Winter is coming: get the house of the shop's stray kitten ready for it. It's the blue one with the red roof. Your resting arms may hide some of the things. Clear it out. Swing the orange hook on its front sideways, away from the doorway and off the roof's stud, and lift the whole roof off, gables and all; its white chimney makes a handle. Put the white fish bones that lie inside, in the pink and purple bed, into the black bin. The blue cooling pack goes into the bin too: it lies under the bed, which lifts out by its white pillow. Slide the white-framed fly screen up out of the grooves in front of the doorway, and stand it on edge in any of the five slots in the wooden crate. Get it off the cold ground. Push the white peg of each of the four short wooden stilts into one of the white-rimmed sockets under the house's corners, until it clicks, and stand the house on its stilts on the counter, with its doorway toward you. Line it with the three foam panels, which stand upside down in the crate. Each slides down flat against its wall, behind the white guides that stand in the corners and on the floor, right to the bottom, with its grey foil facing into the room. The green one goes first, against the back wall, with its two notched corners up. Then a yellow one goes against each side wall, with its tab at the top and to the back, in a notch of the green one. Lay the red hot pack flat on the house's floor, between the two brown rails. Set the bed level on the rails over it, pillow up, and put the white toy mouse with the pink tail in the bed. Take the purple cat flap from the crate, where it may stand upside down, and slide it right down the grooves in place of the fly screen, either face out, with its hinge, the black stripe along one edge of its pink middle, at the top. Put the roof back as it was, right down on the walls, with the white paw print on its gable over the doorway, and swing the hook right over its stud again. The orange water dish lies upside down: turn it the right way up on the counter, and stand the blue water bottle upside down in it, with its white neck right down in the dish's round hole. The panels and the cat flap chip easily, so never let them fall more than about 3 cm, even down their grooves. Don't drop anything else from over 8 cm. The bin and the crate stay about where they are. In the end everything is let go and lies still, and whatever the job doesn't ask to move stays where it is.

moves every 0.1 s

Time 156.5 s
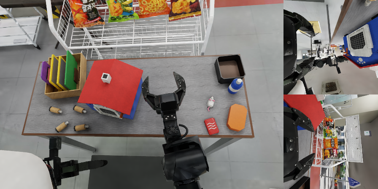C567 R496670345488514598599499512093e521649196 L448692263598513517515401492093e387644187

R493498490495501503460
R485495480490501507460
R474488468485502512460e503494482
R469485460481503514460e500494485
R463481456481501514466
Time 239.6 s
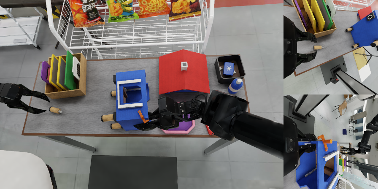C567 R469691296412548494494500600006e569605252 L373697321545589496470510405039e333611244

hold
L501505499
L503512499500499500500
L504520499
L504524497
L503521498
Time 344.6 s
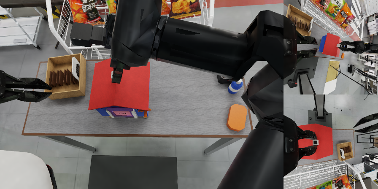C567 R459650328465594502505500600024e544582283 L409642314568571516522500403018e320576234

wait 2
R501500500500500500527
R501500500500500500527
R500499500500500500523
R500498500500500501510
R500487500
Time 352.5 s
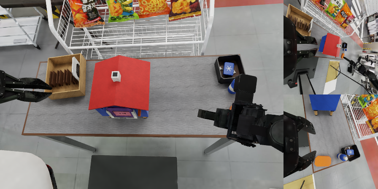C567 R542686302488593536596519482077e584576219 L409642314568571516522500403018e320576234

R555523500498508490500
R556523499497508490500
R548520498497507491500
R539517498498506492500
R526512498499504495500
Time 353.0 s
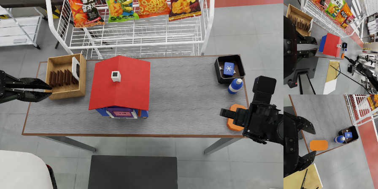C567 R567696303509594533595502469077e583579221 L409642314568571516522500403018e320576234

R516508497499502497500
R509504498
R504503498
R503502497
R502502497
R502502497
R503502497
R503502497
R502502497
R502501497
R502501497
R502502497
R503502498
R503501498
R502501497
R502501498
R502501498
R502501498
R502501498
R502501498
R502501498
R502501498
R501501499
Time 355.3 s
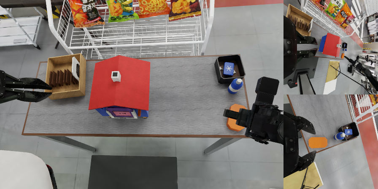C567 R570697303511594533595500468077e583580221 L409642314568571516522500403018e320576234

hold
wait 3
R500506500
R500513500
R500519499
R500523499500501500500
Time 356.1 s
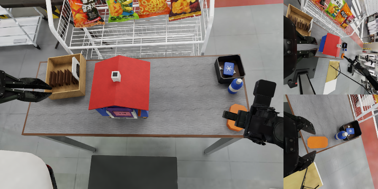C567 R570703303511594533595500468077e583582223 L409642314568571516522500403018e320576234

R500521499
R499517499
R500511500
R499507500
R500503500
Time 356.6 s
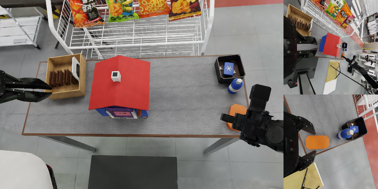C567 R570710302511594532594500467077e583586225 L409642314568571516522500403018e320576234

hold
R500501501500500500460
R500501501500500500460
R499500501500500500460
R500500501500500500460
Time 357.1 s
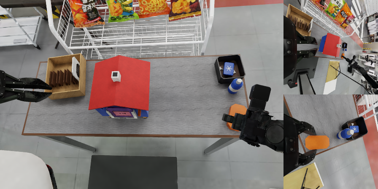C567 R570710302512594532594500467063e582586225 L409642314568571516522500403018e320577234

R500500500500500500460
R499500500500500500460
R499488501 L511497504498500494540
R500476501 L522494508496500489540
R493462507504498503490 L534492513494499484540
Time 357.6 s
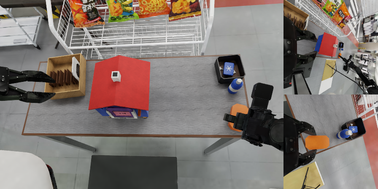C567 R570704302511594532595500468063e583583223 L416639317576563514522494403051e322579238

R484455510506496506490 L543488517492499480532
R470457515510491511490 L545488518491499478521
R459461521514487515490 L545489518491499478512
R456465519515487516490 L545490517491500478505
R457465518515487516490 L546489516491500478500
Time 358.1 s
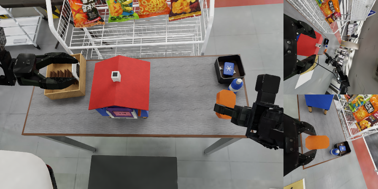C567 R551684310481584550595528489063e583574216 L440631327595529508517472405077e330590253

R457466516514487516490 L546490517491499479500e526538525
R457465518515487516490 L546489517491499478500e530541523
R457465518515487516490 L546486518492499477500
R457466517514487516490 L545489518491499478500
R457466518515487516490 L539489515493500481500
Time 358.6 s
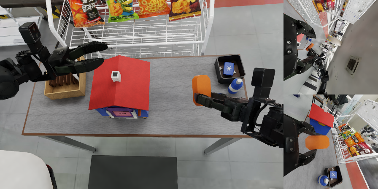C567 R528666318444558560581554523063e583575216 L463624336599490508503454411077e345608265

R458466519515487516490 L532492512494500485500
R458466518514487517490 L520494509496499490500
R458466518515487517490 L512497505498500494500e515514501
R458466518515487516490 L504499504
R458466518515487516490 L501499502
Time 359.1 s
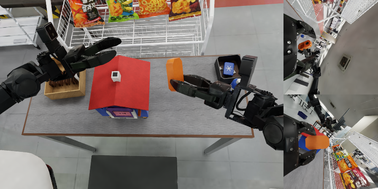C567 R505649326417520552551565556063e582586226 L471622339597478509496450413077e355615268

R458465519515487516490
R459465519515487516490
R459464520515487516490e481541533
R459464520515487516490e475544534
R467469517513490515490
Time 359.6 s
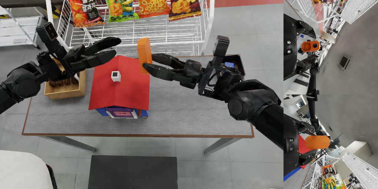C567 R482631334406482530515557581063e574604243 L471622339597477509497450413077e355616268

R473476514510492512490
R483483511507495507490
R490487508505497504490
R497492505503499502490
R499495502
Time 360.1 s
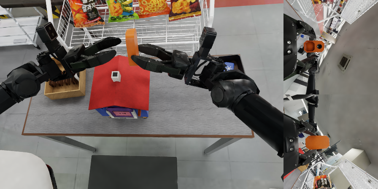C567 R475626337406471521503551586063e567611251 L471622339597478509497450413077e355616268

R501496501
R501496501
R501496501
R501496501
R501498500
hold
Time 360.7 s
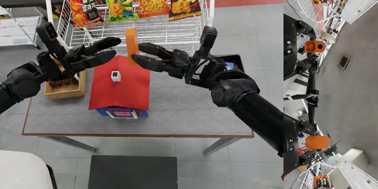C567 R475625337407471521503550586063e567611251 L471622339597477509497450413077e355616268

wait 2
L505500500
L510501500
L516499500
L519498501
L517497501
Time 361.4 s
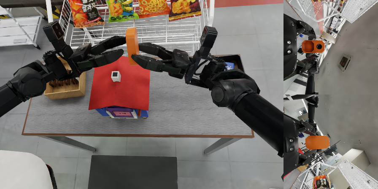C567 R475625337407471521503550587063e567611251 L477621339597477509496450413077e359617270

L513498502
L508499502
L506499501
L504500500
L503501500
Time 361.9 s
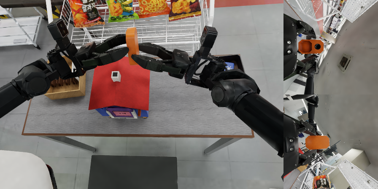C567 R475625337407471521503550587063e567611251 L480620340597477509496450413077e361617271

L502501500500500500460
L502501500500500500460
L501501500500500500460
L501501500500500500460
L501501500500500500460
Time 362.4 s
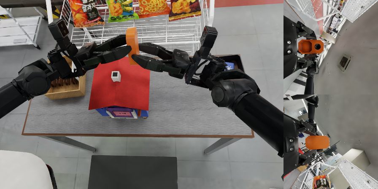C567 R476625337407471521503550587063e567611251 L481620340597477509496450413062e361617271

L501501500500500500460
R500500500500500500516
R500500500500500500516
R500500500500500500514
R500500500500500500507
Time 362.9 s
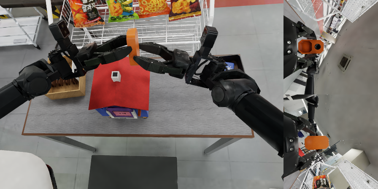C567 R476625337407471521504550587076e567611251 L481621340597477509496450413062e361617271

R510504497
R520507495
R536518497497504494480 L488499496501501504490
R545524497494506489480 L476499492503502508490
R549530498491509483484 L459499490505503514490
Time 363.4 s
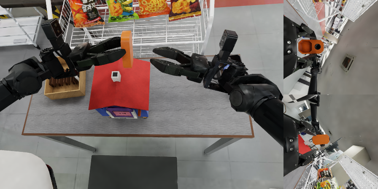C567 R489630336406478525510552585064e572606245 L476621338598483507497451413062e356614270

R548533499489511479494 L451500485506504517490
R549532497489511478500 L446498485507504518490
R548531497489511478500 L448500483506505518490
R548531498489511478500 L451504484507505518490e471474481
R548530498489511478500 L453509485507504518490e477479481
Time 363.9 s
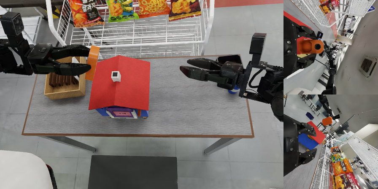C567 R517650336416527546553555564058e581589232 L449624328598519497505462408062e337597262

R549529499489511478500 L457515487506504517490
R549528499490511478500 L460522488506505518490
R549527500490511478500 L466532489506505518490
R549528499490511478500 L469539490506505518490
R549527500490511478500 L471545489505505518490
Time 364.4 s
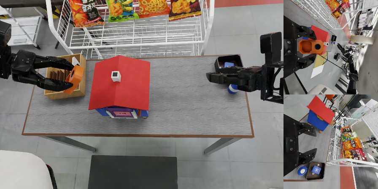C567 R544667335447567552584536540058e582583228 L430640322586551493507475403062e331590256

R549528499489511479500 L473546490505504518490
R549527501490512479500 L473547489505504518490
R550528501490512478500 L473547490505505518490e498506495
R540523500491509482500 L472547490505505518490e499508495
R532518501493507486500 L475546489505505517490
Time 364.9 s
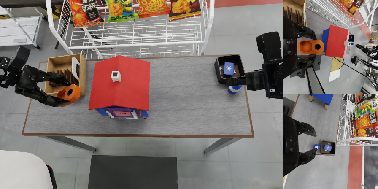C567 R567681335486589544598507518058e581586233 L416665318563577493505487401062e330591254

R523511501496505491500 L475547488505505517490
R514507501498503494500 L473548488505505518490
R508503501499502497500e498508502 L473548488504505518490
R502501500e499507501 L474548488504505517490
R502502499 L478545489504504515490
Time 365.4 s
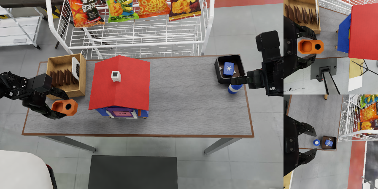C567 R572683335494590542599501514058e580589236 L403687314538593497500497400062e331594254

R502502498 L482543489503504513490
R502501499 L491537492501503507490e507518500
R502501499 L496534495500501503490e507519499
R502501499 L498527497
R502501499 L499521498
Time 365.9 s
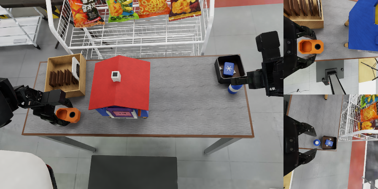C567 R572683335493590542599501514058e580589236 L398706312526597499496500400062e334601255

R502501499 L498514499
L498509498
L499504499
L499502499
L499502500500500500514
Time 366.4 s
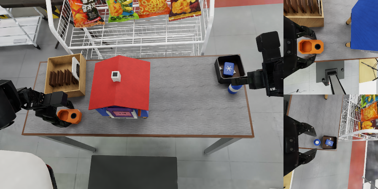C567 R573683335494591542599501514058e580589236 L398709311526597499496500400063e335603255

L499502500500500500514
L499501500500499500512
L499501500500499500506
hold
hold
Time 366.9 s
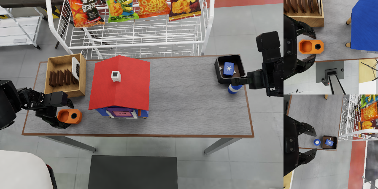C567 R573683335494591542599500514058e580589236 L398709311526596499497500400075e335603255

hold
R500507501 L499493500
R499514502 L499486500
R498523501 L499476501
R498527502 L499471501
R499525501 L499473502
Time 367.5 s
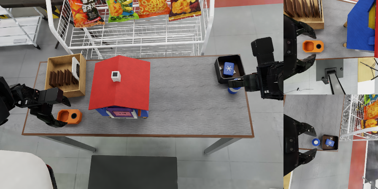C567 R572692336494590542599500514058e579593238 L398700311526596499497500400075e333599254

R499520501 L499478501
R500513500 L499485500
R499508500 L500490501
R500504500 L499496500
R499502500 L499498500
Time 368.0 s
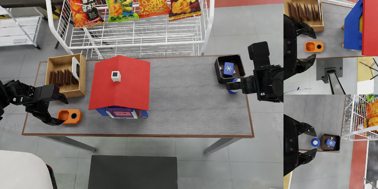C567 R572697337494591542599500513058e578596239 L398695311526596499497500400075e331597254

R499501500500500500460
R499501501500500500460
R499501500500500500460
R500501500500500500460
R499501500500500500460
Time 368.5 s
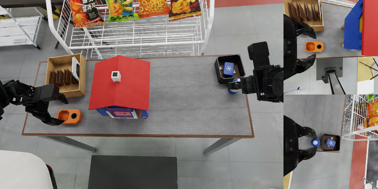C567 R572697337494591542599500513041e578596239 L398694311526596499497500400075e331597254

R499501500500500500460
hold
R499489500 L507489499502501495483
R499478500 L516479499504501490482
R493463502501498504490 L524466499508501484486
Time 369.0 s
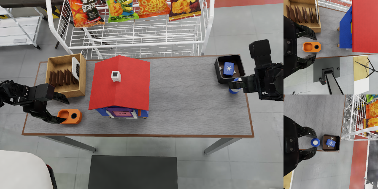C567 R572692336493591541599501514041e578594238 L403688311537593503496505400061e329594250

R486455501501497507490 L531457498509502480494
R471458499502495514490 L530454497509501479500
R458463497503493521490 L531454498510501479500
R455467493502492522490 L530455497509501479500
R456468493502492522490 L531455497509501479500
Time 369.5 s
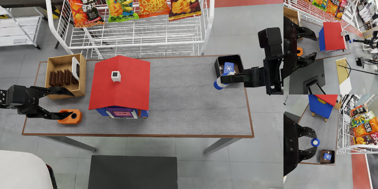C567 R555675333464584540593529524041e581587234 L419665310568572516498523403058e322588239

R455468494502493523490 L531456497509501479500
R455468493501493523490 L532456496509502479500
R456469492501492523490 L532458496509502479500
R456469493502492523490 L531459498509501479500
R455470493501493523490 L536465500508501479500
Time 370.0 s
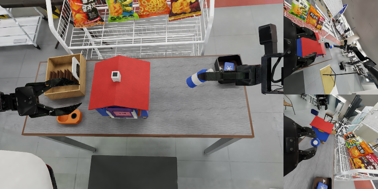C567 R528656328423556532564567538041e581587234 L439638310592532524509542410058e323590237

R455470492501493523490 L540470501508502479500e512536512
R455470491501492523490 L546479503508502478500e521550518
R455471491501492523490 L550484508508501477500
R454471491501492523490 L545492507506502482500
R454471491501492523490 L538496506505502485500
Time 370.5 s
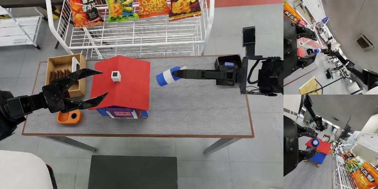C567 R504640324404517520525585546041e578594238 L461627313597493522523550416058e334611246

R454470491501492523490e490527510 L525498505504500490500
R454470490501492523490e487530510 L516501503502500494500
R462473492501494520490 L506500502
R469478494501495516490 L502502501e504506497
R480484496501496511490 Le501504496
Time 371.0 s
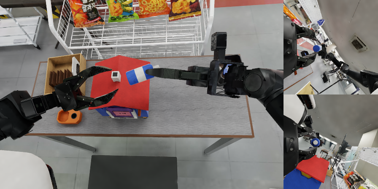C567 R485627320402483509489587547041e573605243 L467627314596485522526550418058e341619249

R488489497500498507490
R496495500500500503490
R498498500
R499498500
R499498500
R499498500
R499498500
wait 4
L505500500
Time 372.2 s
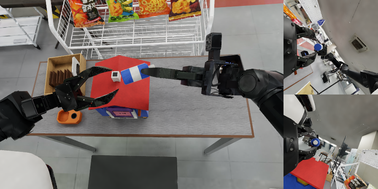C567 R483625319403479508485587547041e572607244 L467627314596485522526550418058e342620249

L510501501
L515499502
L518498503
L516497502
L513497502
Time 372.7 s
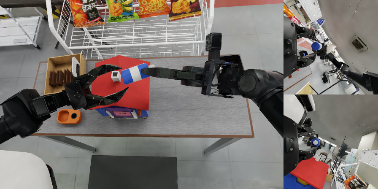C567 R483625319403479508485587547041e572607244 L475627315596485522526550418058e346622252

L508498502
L505498501
L503499501
hold
L501500500499500500460
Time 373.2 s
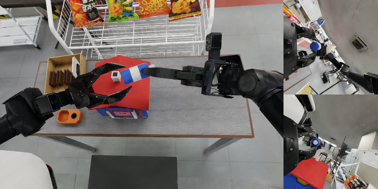C567 R483625319403479508485587547041e572607244 L477626315596485522526550418058e347623253

L501500501499500500460
L501499500500500500460
L501499498500501500460
L501500498500501500460
L501500498500500500460
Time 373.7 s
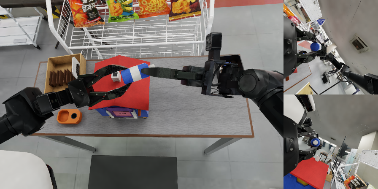C567 R483625319403479508485587547041e572607244 L477626316596485522527550417041e347623253

L501500498
L501500498
L501500498
L501500498
R501500499500499500522 L501500498
R501500499500499500522 L501500498
R501501500500500500519
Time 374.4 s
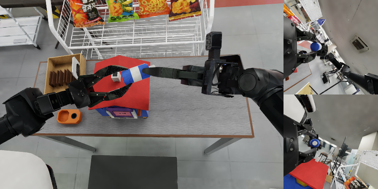C567 R483624319403478507484586548057e572607244 L477626316596485522527550417041e347623253

R501503500500501500509
R509505500
R517506498
R530510499
R537513497
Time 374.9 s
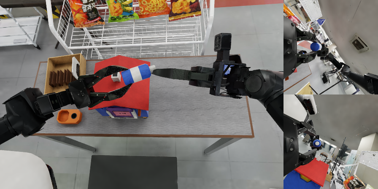C567 R491626318403477507483586549062e573606243 L477626315596485522526550417041e346621252

R543515498 L487500500498500505490
R545515498 L474500499496499510490
R539513499 L457499500495498515490
R531510499 L448498498493499519490
R521507499 L443498500493498521490
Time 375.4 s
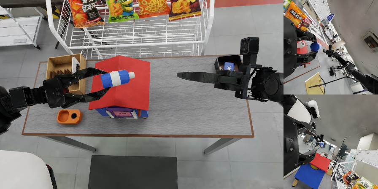C567 R509630317403477507483586548062e574604242 L458628314596512524516544412041e331605246

R514506500 L444496499494498521490
R507504500 L444497499493498521490
R502503500 L444496500493498521490
R501503500 L447501501494498521490
R501503500 L451506501494498521490
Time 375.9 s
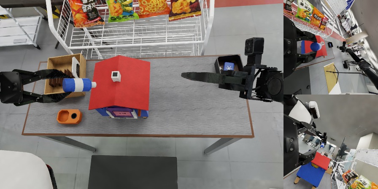C567 R512631317403478507484586548062e574604242 L430631312583552521503534406041e321583235

R501503500 L458516501493498521490
R501503499 L463522501493498520490
R500502499 L471532500493498520490
R500502499 L477540500493498520490
R501503500 L482545498492499520490e511528526
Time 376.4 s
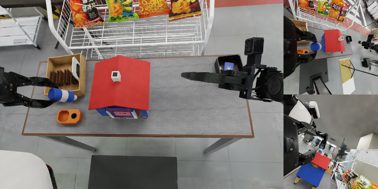C567 R512631317403478507484586548062e574604242 L411649312554583514497519402041e322583239

R501503500 L483549498492499520490e515533529
R501503500 L486550498492499519490
R501502499 L484552497491499520490
R501502499 L485549498492499518490
R501503499 L486547498492499516490
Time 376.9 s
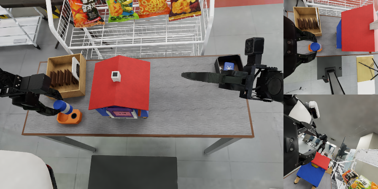C567 R512631317403478507484586548062e574604242 L402672312524597503495505400041e330596253

R500503499 L491535499495499509490
R500502499 L498523499499499503490
R501502499 L499513501
R501503500 L500509499
R501503500 L500504501
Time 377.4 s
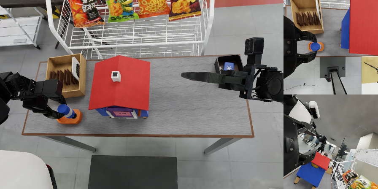C567 R512631317403478507484586548062e574604242 L400684311516599500496500400041e334600257

R501503500 L500502500
R501502499
R501502499
R501503499
R501503500
R500503499
R500503499
R500502499
R501502500
R501502500
R501503500
R501503499
R501503499
R501502499
R501502499
R501503500
R501503500
R501503499
R500502499
R500502499
R501503500
R501503500
R501503499
R501502499
R501502499
R501502500 L500502500
R500502500 L500504500
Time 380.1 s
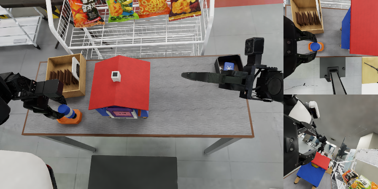C567 R512631317403478507484586548062e574604242 L400685311516599500497500400041e334600257

R500503499 L500506500
R501503499 L500507500
R501502500 L500506500
R501502500 L500506499
R501502500 L500506499
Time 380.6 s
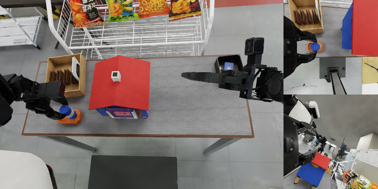C567 R512631317403478507484586548062e574604242 L400688311516599500497500400041e335601256

R501503499 L499506499
R501503499 L500506500
R500502499 L500507500
R500502500 L500506499
R500502500 L500503499
